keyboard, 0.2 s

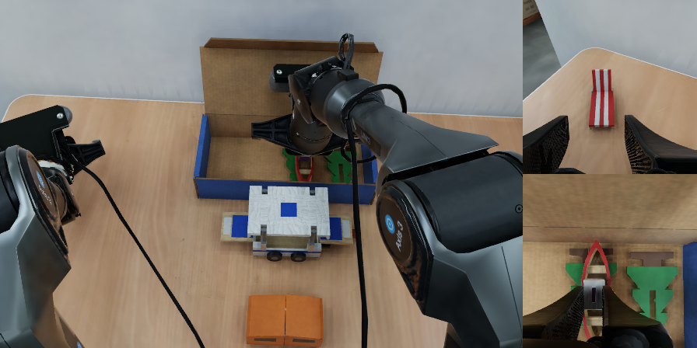R 68 602 455, 0 94 35, 100 1 -4, 17. L -331 603 447, -37 55 75, 90 0 45, 47. Camera 655, 0 83 56, 100 0 0

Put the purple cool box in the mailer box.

R> f1 x17 L> x1
